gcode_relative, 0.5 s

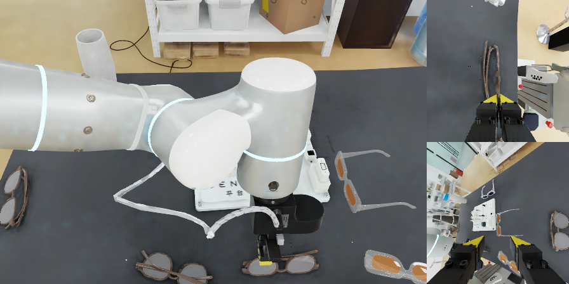R 517 -454 265, 25 61 -76, 1 -78 -62, 43. L 371 -62 48, -26 -1 -96, -96 -2 26, 3. Camera 110 35 685, 65 -1 -76, -1 -100 0

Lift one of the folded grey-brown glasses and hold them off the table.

T1 G91 G1 X-1.4 Y28.8 Z5.3 A3.4 B4.1 C-1.2 S43.7
T2 G91 G1 X0.7 Y1.3 Z41.7 A-0.6 B1.8 C1.3 S0.0
